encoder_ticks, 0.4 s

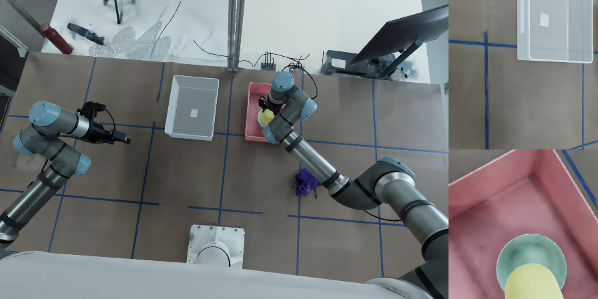R joints 52 -42 73 -92 118 79, 657 -220 152, 0 0 -100, -54 -84 0, 60. L joints -68 -91 -119 -111 -150 -52, 430 403 321, -2 -42 -91, -4 -91 42, 87. Camera 174 -28 1313, 24 1 -97, 6 -100 0
2641,1576,2882,1006,3387,2942,60,1278,1008,700,790,337,1453,87

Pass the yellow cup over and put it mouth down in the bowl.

2635,1580,2792,1094,3384,2946,21,1278,1008,700,790,337,1453,88
